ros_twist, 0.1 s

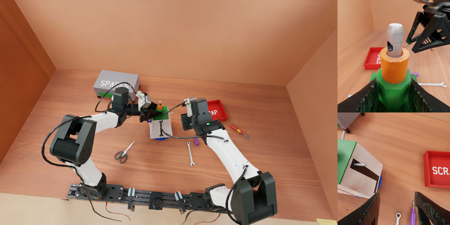R 332 -113 196, 64 26 -73, 36 -93 -1, 45. L 353 23 201, 21 -96 -18, -98 -21 1, 34. Camera -132 -47 920, 55 3 -83, 9 -100 2

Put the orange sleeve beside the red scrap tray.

right_twist: {linear: {x: 0.050, y: 0.167, z: 0.237}, angular: {x: 0.02, y: -0.09, z: 0.42}}
right_gripper: {position: 0.047}
left_twist: {linear: {x: 0.000, y: 0.000, z: 0.000}, angular: {x: 0.00, y: 0.00, z: 0.00}}
left_gripper: {position: 0.022}
